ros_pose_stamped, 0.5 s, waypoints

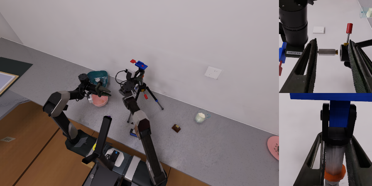R 465 -12 450, 96 -23 15, -23 -97 3, 20. L 287 146 345, 6 -100 1, 0 -1 -100, 36. Camera -161 -277 1152, 54 24 -81, 41 -91 0
right_pose: {position: {x: 0.4649, y: -0.0117, z: 0.4500}, orientation: {x: 0.649, y: -0.067, z: 0.752, w: 0.097}}
right_gripper: {position: 0.0198}
left_pose: {position: {x: 0.2869, y: 0.1459, z: 0.3447}, orientation: {x: -0.021, y: 0.705, z: -0.709, w: 0.020}}
left_gripper: {position: 0.0358}

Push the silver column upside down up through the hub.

right_pose: {position: {x: 0.4618, y: 0.0046, z: 0.4680}, orientation: {x: 0.620, y: -0.055, z: 0.782, w: -0.040}}
right_gripper: {position: 0.0000}
left_pose: {position: {x: 0.2867, y: 0.1458, z: 0.3453}, orientation: {x: -0.020, y: 0.704, z: -0.709, w: 0.020}}
left_gripper: {position: 0.0356}
